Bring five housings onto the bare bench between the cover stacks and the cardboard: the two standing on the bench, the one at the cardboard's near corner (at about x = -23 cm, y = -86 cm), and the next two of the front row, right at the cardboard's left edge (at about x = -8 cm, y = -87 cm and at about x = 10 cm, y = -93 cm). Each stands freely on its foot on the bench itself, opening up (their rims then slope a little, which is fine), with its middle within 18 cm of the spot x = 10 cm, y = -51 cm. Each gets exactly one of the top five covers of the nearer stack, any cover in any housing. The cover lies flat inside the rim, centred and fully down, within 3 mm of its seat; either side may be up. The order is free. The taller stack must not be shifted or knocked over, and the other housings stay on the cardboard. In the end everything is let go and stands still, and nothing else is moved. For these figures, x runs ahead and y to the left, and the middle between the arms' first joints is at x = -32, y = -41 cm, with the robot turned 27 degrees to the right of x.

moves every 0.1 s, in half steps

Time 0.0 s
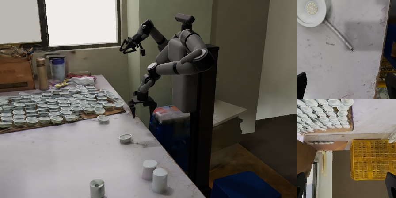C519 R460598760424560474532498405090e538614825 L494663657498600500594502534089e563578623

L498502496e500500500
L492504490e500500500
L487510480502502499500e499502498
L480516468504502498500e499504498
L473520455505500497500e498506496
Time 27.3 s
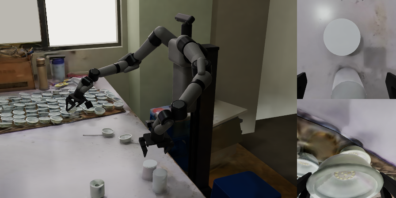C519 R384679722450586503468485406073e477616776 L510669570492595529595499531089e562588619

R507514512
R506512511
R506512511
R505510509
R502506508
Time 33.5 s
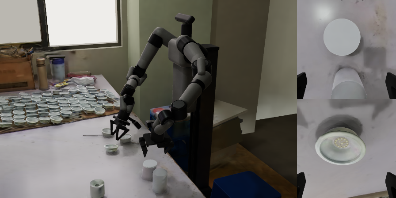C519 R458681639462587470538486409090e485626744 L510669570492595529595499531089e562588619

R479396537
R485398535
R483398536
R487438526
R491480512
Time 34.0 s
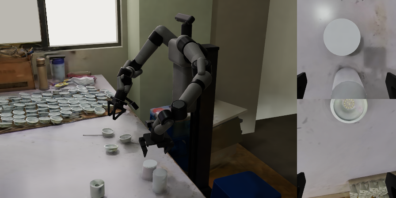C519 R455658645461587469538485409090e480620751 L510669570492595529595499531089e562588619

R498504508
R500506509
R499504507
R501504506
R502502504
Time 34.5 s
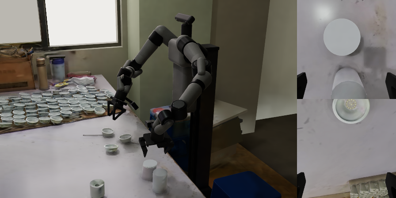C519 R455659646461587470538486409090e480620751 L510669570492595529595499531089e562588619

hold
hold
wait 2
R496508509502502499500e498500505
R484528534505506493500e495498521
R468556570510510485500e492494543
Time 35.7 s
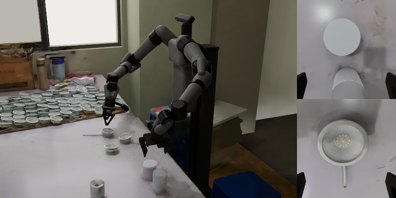C519 R443683684482598491516494401090e477614773 L510669570492595529595499531089e562588619

R420538720511552478500e510442606
R426518718506554481500e517436602
R431498711504556486500e524432594
R439482697502554492500e528432580
R450472671500548496500e530436568
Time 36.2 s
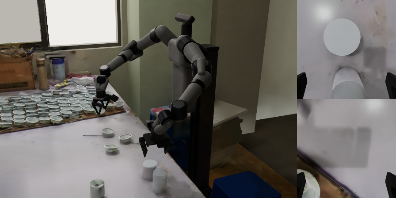C519 R428687740500600501467501405090e483599798 L510669570492595529595499531089e562588619

R457466642500542500500e528446551
R465468606499532503500e523458538
R477478563499520503500e514474522
R486490524499510503500e505490509
R490494499
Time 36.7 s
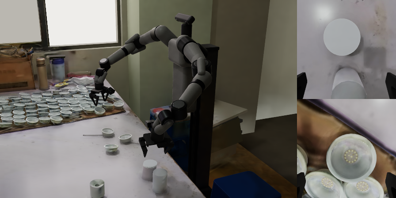C519 R424683760502600502450502413090e487591806 L510669570492595529595499531089e562588619

R491496496
R490496494
R492496493
R494496497
R495498496
R498498496
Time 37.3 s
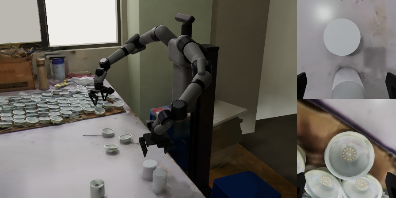C519 R423682760500600501449501414090e487591806 L510669570492595529595499531089e562588619

hold
hold
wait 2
R498520496
R496542493
R500562496
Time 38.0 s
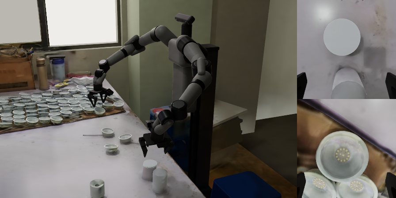C519 R421686758499600500449500414090e486593804 L510669570492595529595499531089e562588619

R507574501
R506556503
R505534502
R503518501
R501512502
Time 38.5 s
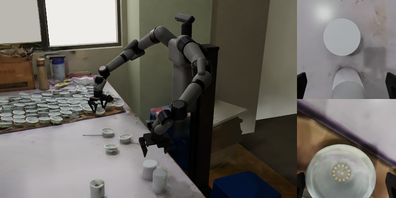C519 R421695758499600500448500414090e485599802 L510669570492595529595499531089e562588619

R505510504502498499495
R505508504502498499495
R505506504500498500492
R505506504499500498492
R505506504501500497492
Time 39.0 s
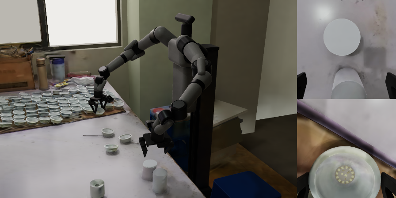C519 R421696758499600500448499414077e485600802 L510669570492595529595499531089e562588619

R505506504502500499492
R504504503502498499492
R504502503502498499495
R503502501500500500495
R503482501500500500506
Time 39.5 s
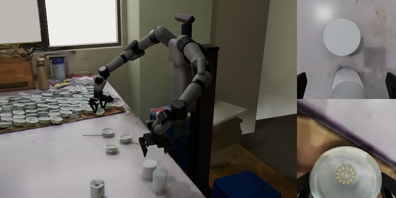C519 R421695758499600500449500414075e485599802 L510669570492595529595499531089e562588619

R501462502
R504424495
R500394488
R491422491
R488468502
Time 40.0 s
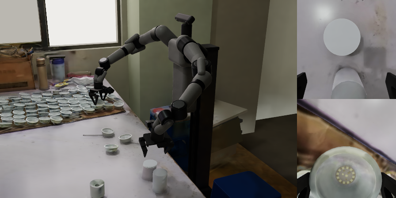C519 R422680755499600499451499413075e486591805 L510669570492595529595499531089e562588619

R499498507
R501500506
R499498507
R500498504
hold
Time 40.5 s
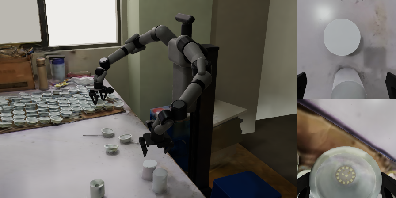C519 R422681756499600500450499414075e486590805 L510669570492595529595499531089e562588619

hold
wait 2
R513500474500498500500
R529500448500494500500
R539496426499490498500
R519494447498492501500
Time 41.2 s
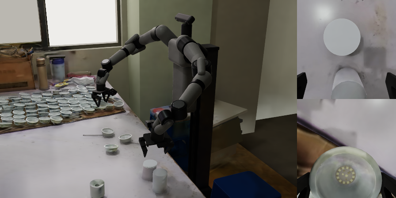C519 R428681750501600501451501413075e486591805 L510669570492595529595499531089e562588619

R517494447496492502500
R525496441499490503500
R535496426498484501500
R535494417498482501500
R530494422499484503500
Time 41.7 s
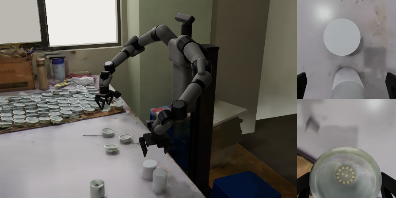C519 R434681737501600501458501409075e484593802 L510669570492595529595499531089e562588619

R533494423499484503500
R535494422498482501500
R533494423498480501500
R533494423496480502500
R535494422496480502500
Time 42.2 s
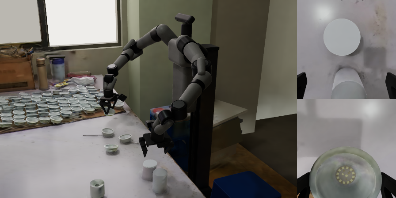C519 R444681719501600501472501404075e481598795 L510669570492595529595499531089e562588619

R535494422498480501500
R535494422498480501500
R533494423497480504500
R534496424497480504500
R533496427498480501500
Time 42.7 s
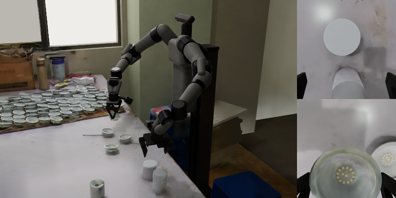C519 R453681701500600500488500401075e478603785 L510669570492595529595499531089e562588619

R532496425498480501500
R530496426499478503500
R537496425498478501500
R535494426498478501500
R535494426498478501500e490496435
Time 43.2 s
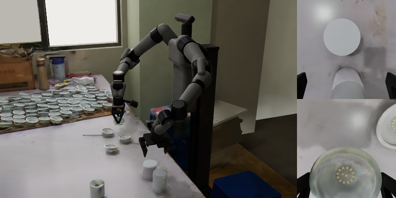C519 R460681687500600500502500400075e476607774 L510669570492595529595499531089e562588619

R535496426499478503500e490492432
R533492423496480502500
R538490420496480500500
R537494423498480501500
R537496425498480501500
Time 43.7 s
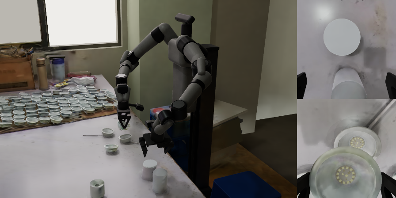C519 R469681669500600501518501402075e475608757 L510669570492595529595499531089e562588619

R539496426498482501500e506492428
R542496427498482501500e510488426
R540492423498484501500
R540488419496484500500
R540492423496484500500
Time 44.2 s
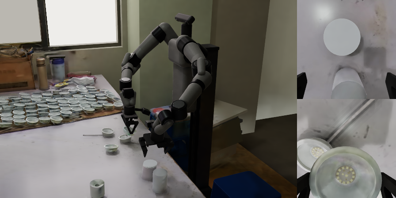C519 R478681653499600501530502405075e479607740 L510669570492595529595499531089e562588619

R534500433497488499500
R532508442497490499500e525492438
R527518453497490499500e522492449
R522526465497490499500
R514544476497494499500
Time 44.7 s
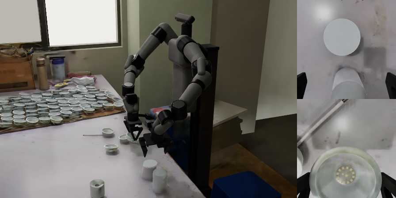C519 R482686643499600501536501407075e484607728 L510669570492595529595499531089e562588619

R513564486
R512554493
R514528492
R511512487
R509506488
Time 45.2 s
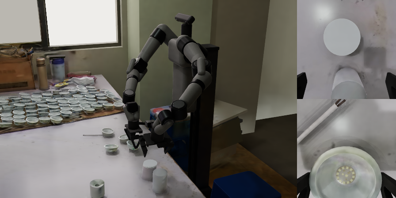C519 R483696642499600501536502407075e488611724 L510669570492595529595499531089e562588619

R508506493
R505502493497498499516
R505500493497498499516
R506500494497498499510
R506498494
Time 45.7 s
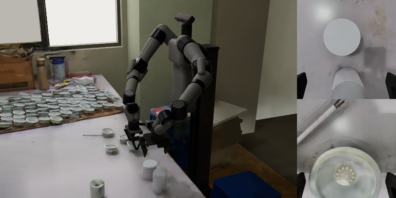C519 R483697642500600501536501407090e488611724 L510669570492595529595499531089e562588619

R505498493
R503498496
R504468495
R504438498
R494414510
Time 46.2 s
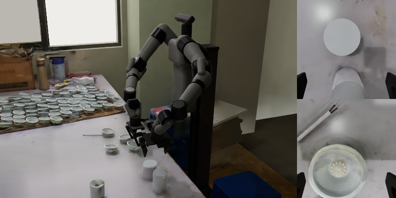C519 R486689640501600499539499408090e486609726 L510669570492595529595499531089e562588619

R482412526
R475416537504504503500
R476414536
R481410531
R483408532e475426534
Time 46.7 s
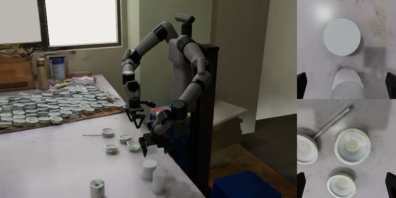C519 R485667647501600500539499408090e478600736 L510669570492595529595499531089e562588619

R483408532e479416532
R478406530501502506500
R486444519
R488480511
R494500506
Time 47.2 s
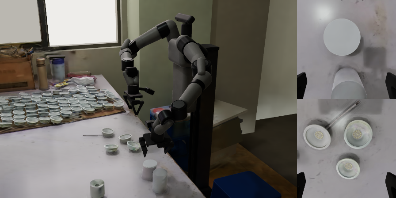C519 R483653651499600499539499408090e475588741 L510669570492595529595499531089e562588619

R494502506
R496500505e500488500
R498500505e500488500
R495500503
R496500500
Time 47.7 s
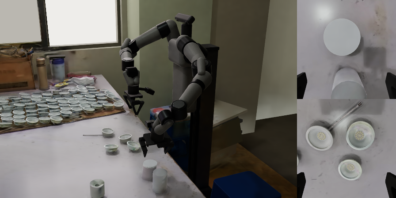C519 R483653652499600500539501408090e475588741 L510669570492595529595499531089e562588619

hold
hold
hold
hold
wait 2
R496504505e498500505
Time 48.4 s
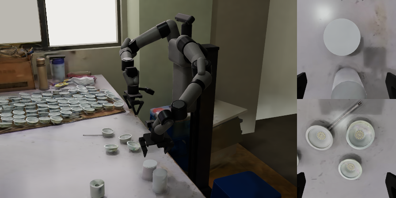C519 R482653652499600500538500408090e475587742 L510669570492595529595499531089e562588619

R482512517500504500500e497500515
R462524535499510503500e492502532
R444538556500514504500e490502549
R431546574501516506500e489502563
R421554593499520507500e491500576
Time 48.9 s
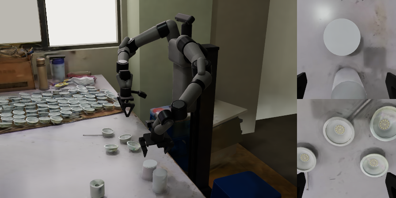C519 R470661664496600500527501404090e474587752 L510669570492595529595499531089e562588619

R416560612499522507500e493498588
R415564633502524508500e501496598
R420560649502526508500e507492605
R430558664500526509500e518488611
R438554678500528509500e527482613
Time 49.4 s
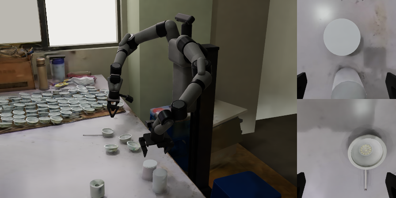C519 R449676700489599502505502400090e476584777 L510669570492595529595499531089e562588619

R451548686500528509500e538476611
R467538689500528509500e547472607
R484530687500526509500e556468602
R499522681500524509500e564466592
R512512671499524507500e568464583
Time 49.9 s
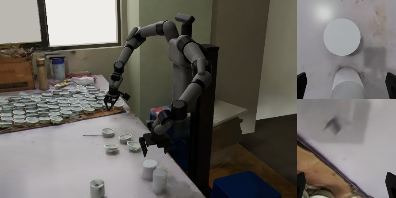C519 R442684746481598505481501402090e488576801 L510669570492595529595499531089e562588619

R525506658499522507500e572462573
R532500642499520507500e571462559
R541496626499518507500e570464548
R540490606498516508500e565466540
R537490585497514506500e557472528
